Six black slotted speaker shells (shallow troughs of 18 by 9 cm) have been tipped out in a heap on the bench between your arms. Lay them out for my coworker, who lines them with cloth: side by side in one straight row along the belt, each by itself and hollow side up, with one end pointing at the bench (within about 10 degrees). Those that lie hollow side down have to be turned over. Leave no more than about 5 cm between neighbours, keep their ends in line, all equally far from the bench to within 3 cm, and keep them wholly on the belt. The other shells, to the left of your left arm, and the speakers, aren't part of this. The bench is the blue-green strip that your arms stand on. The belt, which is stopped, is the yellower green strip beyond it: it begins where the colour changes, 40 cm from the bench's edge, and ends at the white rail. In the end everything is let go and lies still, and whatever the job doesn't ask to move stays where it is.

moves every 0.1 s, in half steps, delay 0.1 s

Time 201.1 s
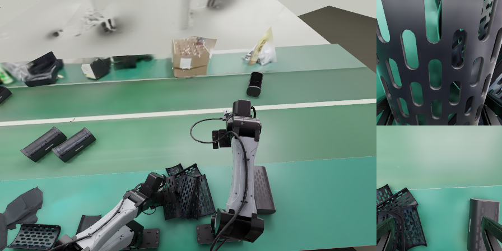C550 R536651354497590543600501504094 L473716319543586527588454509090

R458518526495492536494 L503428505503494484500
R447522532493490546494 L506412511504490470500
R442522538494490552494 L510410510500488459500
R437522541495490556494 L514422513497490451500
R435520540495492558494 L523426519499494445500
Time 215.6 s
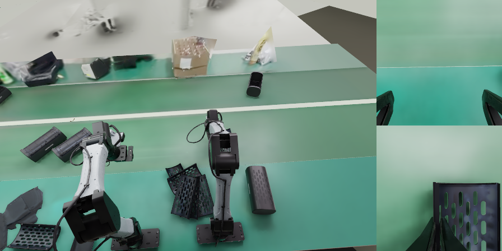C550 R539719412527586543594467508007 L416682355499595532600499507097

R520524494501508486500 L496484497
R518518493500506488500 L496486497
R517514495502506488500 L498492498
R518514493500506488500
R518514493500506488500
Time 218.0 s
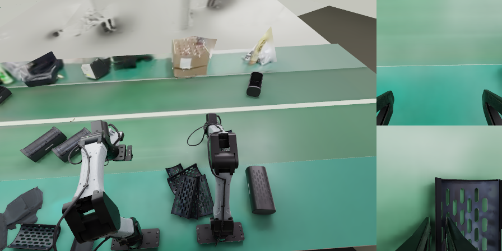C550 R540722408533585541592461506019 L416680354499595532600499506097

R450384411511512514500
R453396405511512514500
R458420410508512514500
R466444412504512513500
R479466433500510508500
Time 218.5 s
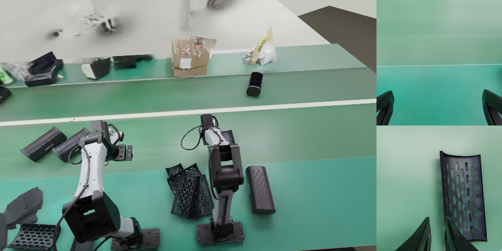C550 R531705393530584545595467499019 L416680354499595532600499506097

R477466430500508508514
R476460426503508507514
R471456411502508509508
R479456433505508507500
R480460433505510505500
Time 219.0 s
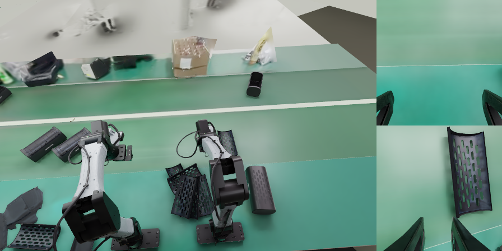C550 R525701380526585546596472496032 L416680354499595532600499506097

R482466425503510505500
R475468408501510504500
R486468428502510502500
R488468428502510502500
R489474420502512502500
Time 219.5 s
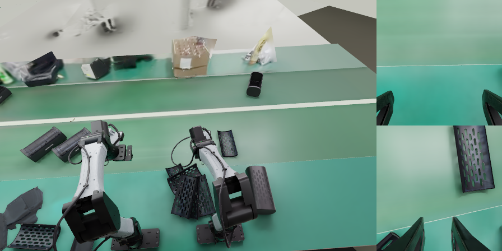C550 R520696369524585548597477492032 L416680354499595532600499506097

R484474403500510502500
R490472425502510502500
R494474426502512502500
R494480417500514500500
R489480402500512500500
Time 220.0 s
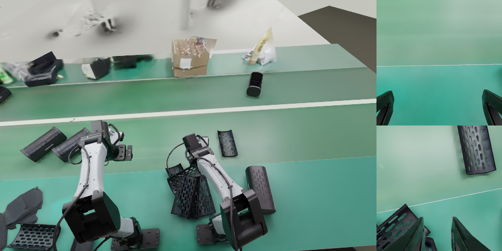C550 R514693355522585548598480490032 L416680354499595532600499506097

R497480422500512500500
R503480423500514500500
R502484417500516500500
R494484403500514500500
R505486422500514498500
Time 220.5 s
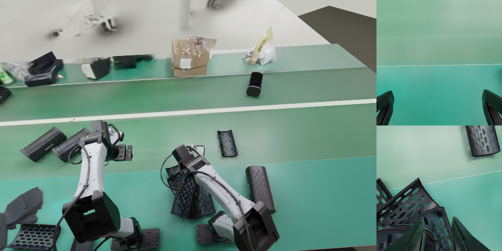C550 R506690341518585550598485489032 L416680354499595532600499506097

R513488423500518498500
R512488419500520498500
R504486405502518498500
R514486427502516498500
R520488430506522499500
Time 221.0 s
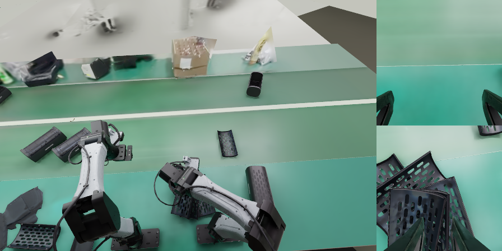C550 R500690326516586549599489488032 L416680354499595532600499506097

R519490434508524502500
R512492427510520502500
R519494443508522500500
R530502461509524498500
R533510476509524496500
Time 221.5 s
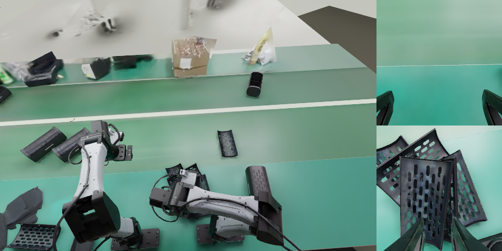C550 R496690314513585550598496481032 L416680354499595532600499506097

R532514482509520496500
R529512485509514494500
R526508491507512493500
R527500497507508493500
R526500505507508493500
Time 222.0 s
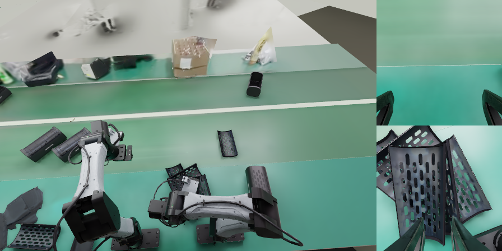C550 R497694311515585550596499472032 L416680354499595532600499506097

R525504507507504493500
R524506511507504493500
R522504512507502495500
R518498510507502495500
R517492509507500495500
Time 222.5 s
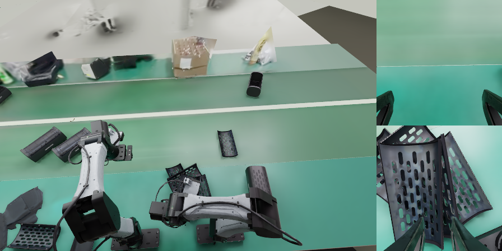C550 R498697311516585551596499471032 L416680354499595532600499506097

R518488510507500495500
R518488510505500493500
R521488508505500493500
R521488508505500493500
R521490506505500493500
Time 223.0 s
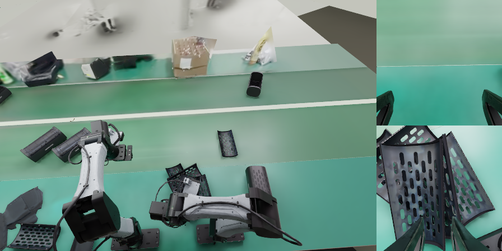C550 R497697311515584552596501471032 L416680354499595532600499506097

R520492504503500493500
R518496501502500492500
R514498501499500494500
R508500500
R504500499
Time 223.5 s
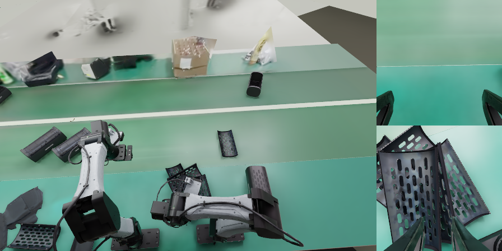C550 R500696312518583553595499470032 L416680354499595532600499506097

hold
hold
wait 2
R496514501499496504500
R491528502498494510500
R488544508497494514500
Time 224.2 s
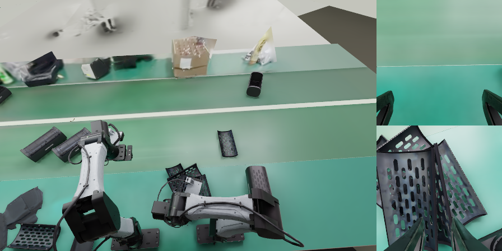C550 R502697312519583553596496472032 L416680354499595532600499506097

R479546512498492520500
R473544513498492520500
R467534510498492520500
R463528511499494518500
R465524512499496516500
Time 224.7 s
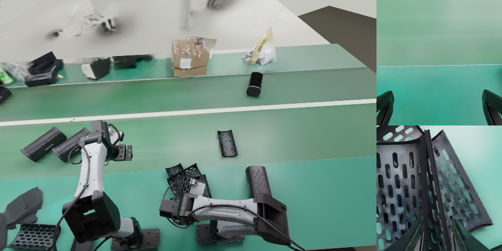C550 R503705314515583553597499474032 L416680354499595532600499506097

R469520510499496516500
R469518510497496516500
R471518511497496514500
R474516509498498512500
R476514508498498512500
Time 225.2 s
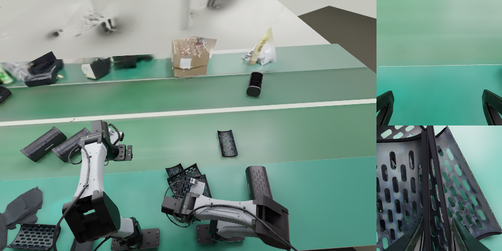C550 R503709316513584553597500475032 L416680354499595532600499506097

R475510503498498512500
R475508501498498512500
R473506501498498512500
R475504501498498512500
R476504499498500512500
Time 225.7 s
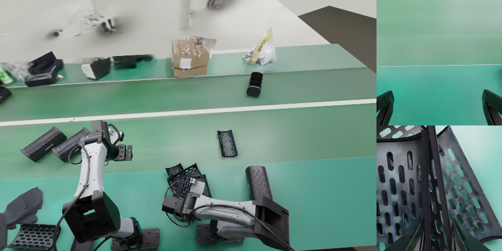C550 R503709316513584553597500476032 L416680354499595532600499506097

R476504499498500512500
R476504499498500512500
R480504500498500510500
R485502501499500506500
R492500500
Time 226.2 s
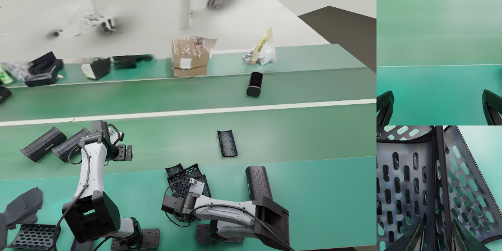C550 R501710316510585552597503476032 L416680354499595532600499506097

R494500501
R494500501
R494498501
R494498501
R496498501
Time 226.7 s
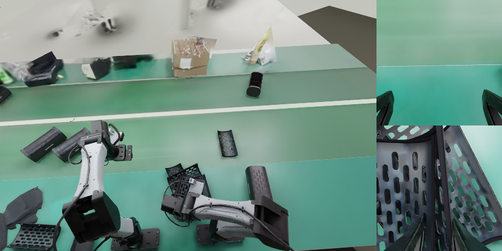C550 R501710316510585552597503476032 L416680354499595532600499506097

hold
hold
R498496502
R498496502
hold
R498496502
R498496502
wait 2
R493506507
R487516514
R488514512
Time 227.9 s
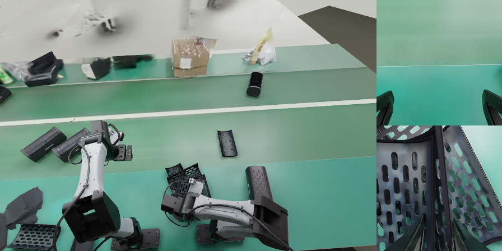C550 R500711317510585552597504475032 L416680354499595532600499506097

R492512509
R498508502
R504506501
R508506500501498496469
R511506498501498496469
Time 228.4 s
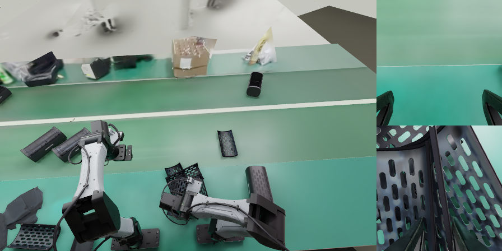C550 R498711318508585552597506476015 L416680354499595532600499506097

R511506498501500496486
R515508497499502494490
R515508497499502494490
R515508497499500494490
R515498497
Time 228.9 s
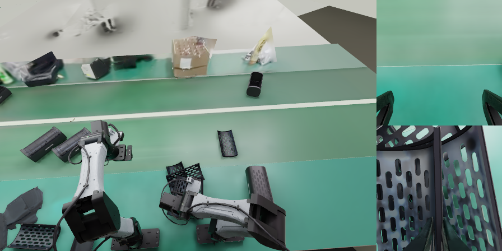C550 R497711318507585553597507477011 L416680354499595532600499506097

R513488498
R515466505489500494490
R518444512481500492491
R528432534471498492491
R536436546465490493492
R530452536469484494492
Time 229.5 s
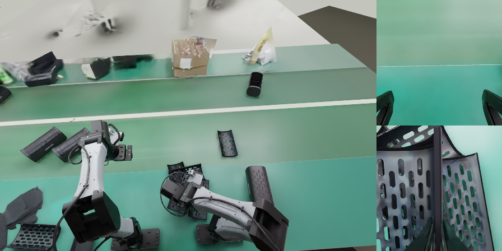C550 R501704325510589544595505468009 L416680354499595532600499506097

R519466536469474500492
R514478543471468504492
R517478560474472509492
R512476572481470515492
R503476578488468518492
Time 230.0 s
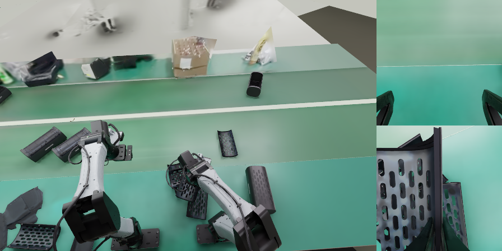C550 R510701335508596527596500472009 L416680354499595532600499506097

R502478586493470523492
R500476594501470525492
R501474600507470526492
R499472600511472527492
R489472577514476523492
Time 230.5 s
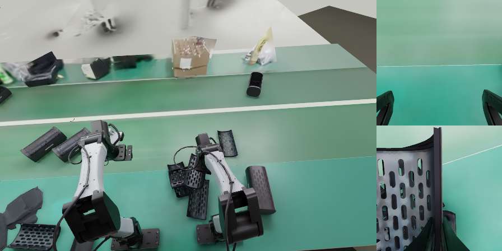C550 R516702350497598520598507479009 L416680354499595532600499506097

R488470571516476521492
R489468567517478520492
R494468572519482520492
R494468570519484518492
R490468559517484518492
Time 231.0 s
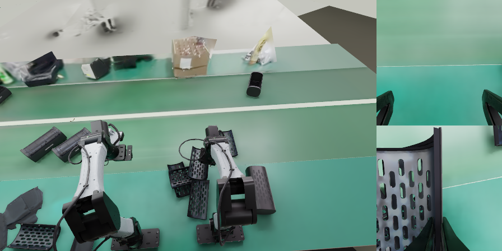C550 R519701359488597523598515486009 L416680354499595532600499506097

R488468553515486515492
R486468548516488513492
R487470544516488513492
R487470544516490513492
R491468545516490513492
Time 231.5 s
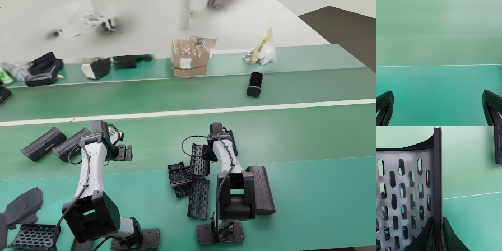C550 R520701363484595525598519490009 L416680354499595532600499506097

R489468547518490514492
R488468542516492511492
R485470536514492511492
R484470531513492509492
R486470530513494509492
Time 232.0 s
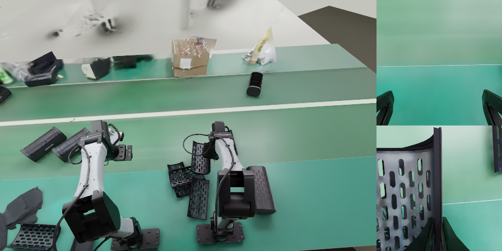C550 R520700365482594527597521492009 L416680354499595532600499506097

R486472530513494509492
R486472530513494509492
R487476524511496508492
R491486515505496505492
R495494505
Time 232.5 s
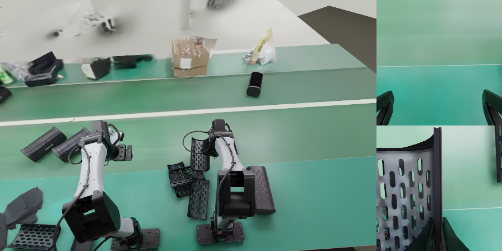C550 R518697369478592531597525496009 L416680354499595532600499506097

hold
hold
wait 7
R503502496
R508508512498500498492 L514504492500502500495
R513514525499498496492 L529506485500502500495
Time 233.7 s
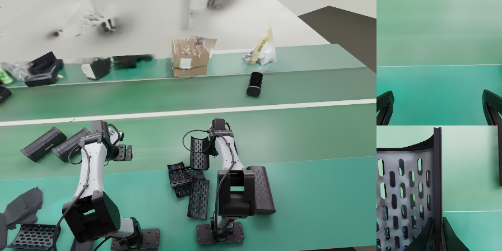C550 R518697370477592532597525497009 L416680354499595532600499506096

R523522549500496492492 L555510470498504498494
R528528565500494488492 L576512456498506498494
R532526574501494484492 L579506450501504496494
R536526578503494482492 L577504448501502496494
R537526581504494480492 L578508446499500496494
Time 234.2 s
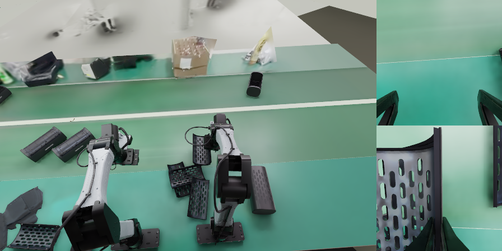C550 R522702381480594528598522499009 L428681349501595532600499500085

R541528581504494480492 L581512442497498495494
R533522559503494484492 L558510452496496497494
R531530549503494482492 L555510448494494497494
R528538546503494482492 L558512442492494498494
R530550557502494480492 L572516433490498498494
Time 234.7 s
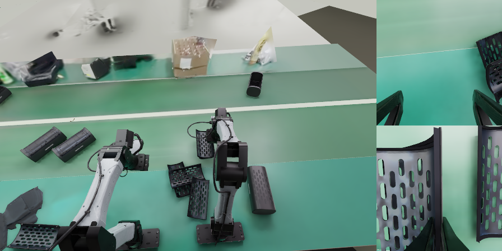C550 R527707393485595528599514503009 L442681343504594534600497497074

R525540548503496482492 L550514441490496498494
R522538535505496485492 L544516439490492498494
R518534524507496487492 L549518436490492500494
R515540525507498487492 L565520427490496500494
R513538519504498489492 L544516439492494500494
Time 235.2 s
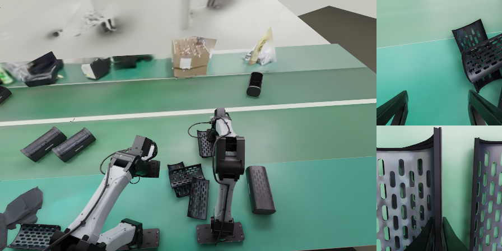C550 R529714399490595528599509506009 L458682335508594532600495492064

R512534511502500490492 L536516442492492500494
R509528506502500492492 L540518441491492502494
R507530503502500492492 L554520433491496502494
R506530501499502494492 L535518444491494502494
R506530499499502494492 L530524449491490504494
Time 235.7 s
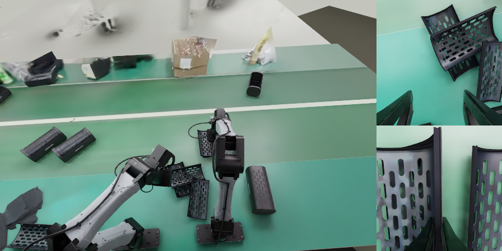C550 R530716401491595530600507507009 L472682327512594531599492487053

R505528495497502493492 L534528450491490506494
R505528495497502493492 L550534443491496506494
R505528495497502493492 L531532455491494506494
R505528495497502495492 L531536465493492505494
R505528495497502495492 L539542469495494503494
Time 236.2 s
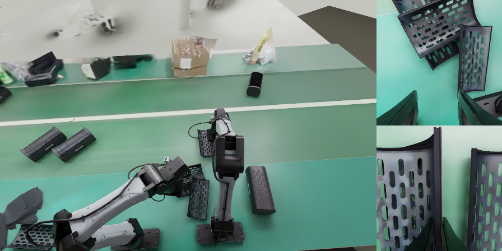C550 R530716401492595530600507507009 L481685319513595528599490487042

R505528493497502495492 L552548465497498504494
R505528495497502495492 L540540475498498502494
R505528493497500495492 L529540489500496500494
R503526494497500495492 L519542498502496500495
R505526493497502495492 L517546497
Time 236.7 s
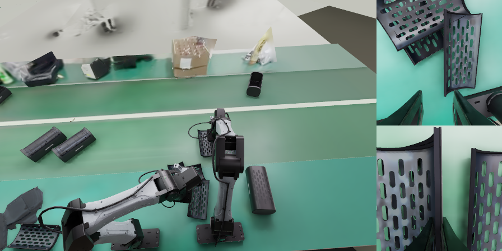C550 R530716401492595530600507507009 L490691315514596526598490486032

R505526495497502495492 L517542495500500502500
R505526493497502495492 L513536496
R505526493497502495492 L509532496
R505526493497502495492 L503526494
R505526493497502495492 L499526494
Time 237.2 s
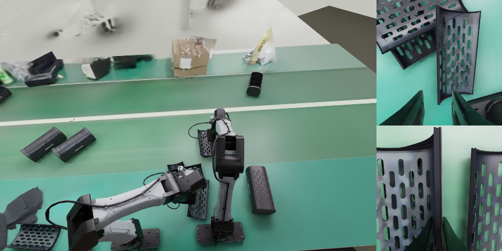C550 R530716401492595530600507507009 L494696315515596525598489485032

R505526495497500495492 L497528495
R505526495497500495492 L495532495499500504500
R505526495497502495492 L494534497
R503526494497502495492 L494528497
R503526494497502495492 L493522495
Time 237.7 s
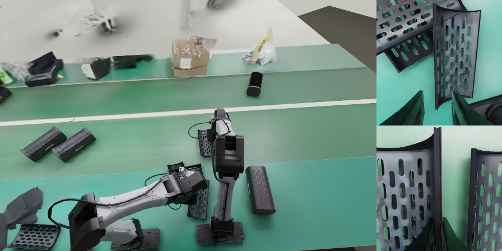C550 R530716401492595530600507507009 L495699316515595526598488485032

R505526493497502495492 L491518494
R505526493497502495492 L489516494
R505526493497502495492 L489516494
R505526493497502495492 L487516491499502506500
R505526493497502495492 L489514494
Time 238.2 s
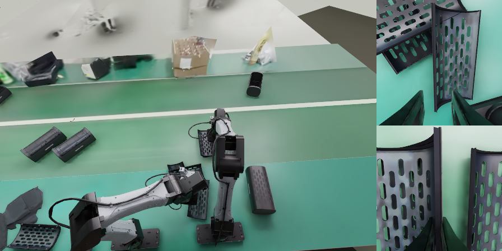C550 R530716401492595530600507507009 L495700315515596526598489485032

R505526493497502495492 L493510495
R505526493497502495492
R505526493497502495492
R505526493497502495492
R505526493497502495492
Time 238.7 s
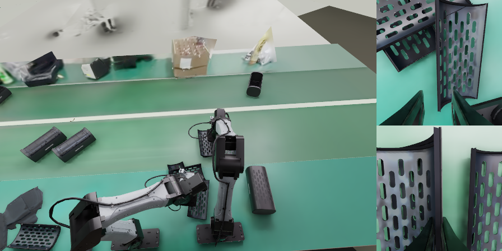C550 R530716401492595530600507507009 L494701315514596525598490485032

R505526493497502495492
R505526493497500495514 L505514507502500498500
R505526493497502495510 L510530512505498497500
R504516491497502495508 L515556517505498497500
R500490490 L522572525505498495500
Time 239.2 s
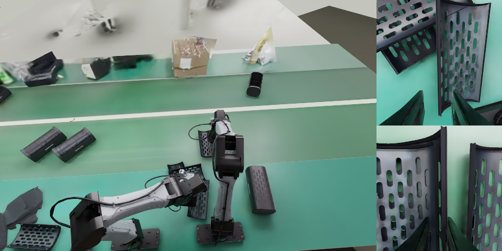C550 R532720400495595529600504506019 L494706315513596526598491485032

R497480493 L522554523505498493500
R499452484 L522534523506500491500
R499424471 L524520525506500491500
R499422471 L518514522505500493500
R500400457 L507514516
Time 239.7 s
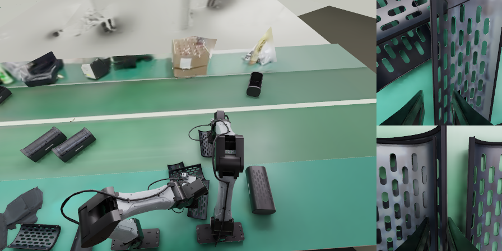C550 R532718399495596528600504506019 L497715317515595527598489485032

R504390446 L500508510502500500500
R508388436502498500500 L498506508
R513396421 L497504507
R516408409498498500500 L497504507
R517418403 L497504507
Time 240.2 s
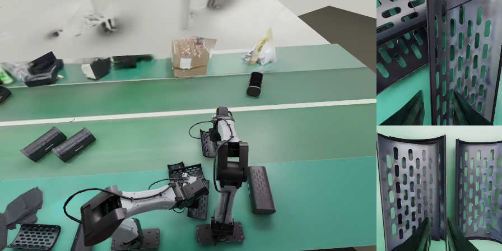C550 R534702392496595532600502506019 L497716318515595528598489485032

R515420401498498500500 L497504506
R515422401 L497504506
R514424399 L497502506
R509442424 L497500504
R506448430
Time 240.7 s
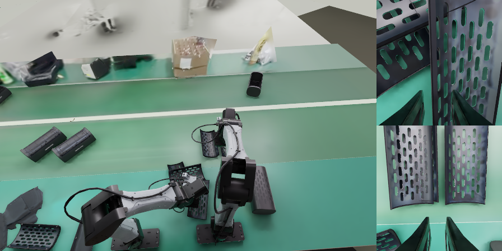C550 R538691378498594533600501505019 L497716318515595528598489485032

R501456431
R502454429497496504500
R501450433
R497454440
R494464448
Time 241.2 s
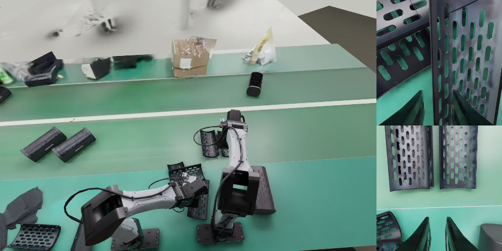C550 R540686371499595533600499505019 L497716318515595528598489485032

R493470452
R492470456
R492468456
R492466456501498504500
R492466456
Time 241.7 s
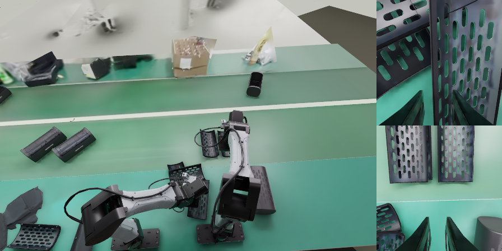C550 R541684367499595532600499506019 L497716318515595528598489485032

R492470460
R490474466
R490478469
R489480471
R489478473
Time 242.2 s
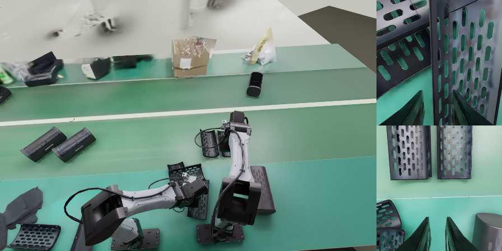C550 R541683366499595532600499506019 L497716318515595528598489485032

R489478473
R490480478
R491488484
R495496493
hold
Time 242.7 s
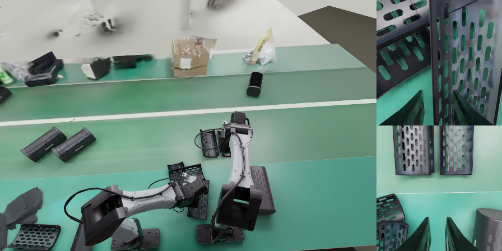C550 R540680362497595532600501506019 L497716318515595528598489485032

hold
hold
hold
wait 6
L500500500498500500468
L500500500498500500468
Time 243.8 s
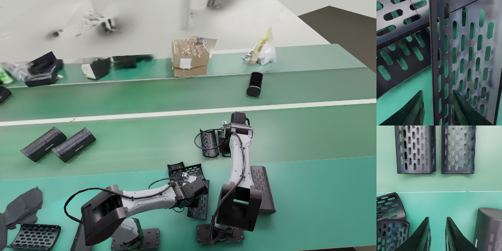C550 R540680362497595532600501507019 L497716318515595528598489485013

L502500500498500500487
L502500498498500500494
L502500498498500500494
L502500498498500500494
L502490500
L502480500
L500446502
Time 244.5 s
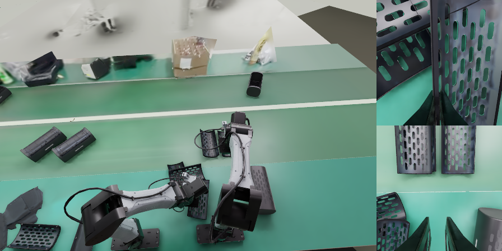C550 R540680362497595532600501507019 L497716319514595528598489485006

L496418501499500496494
L478392508497498493494
L460380515498498491494
L439406521495498495494
L427436520493502497494
